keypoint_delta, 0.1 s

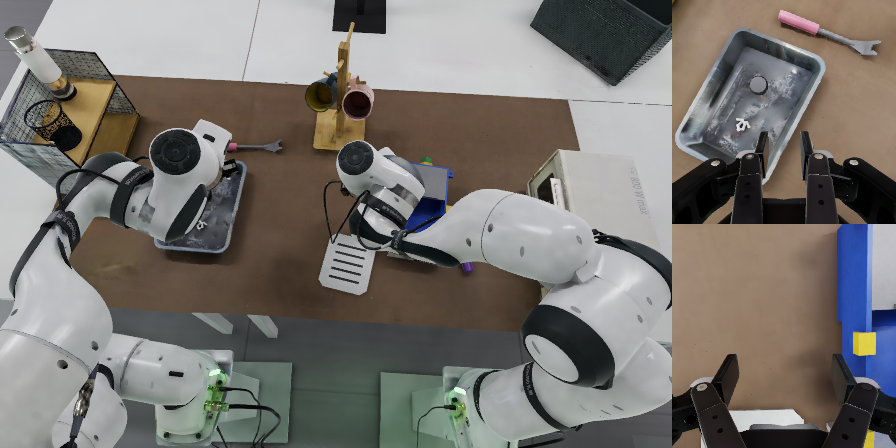R 109 945 507, 18 95 27, 97 -12 -21, 76. L -279 794 472, -16 90 41, 93 0 37, 30. Camera 1045, 1 91 41, 100 -1 0

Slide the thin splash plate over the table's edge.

R480520468485491521494502516 L500500500504500502496500499
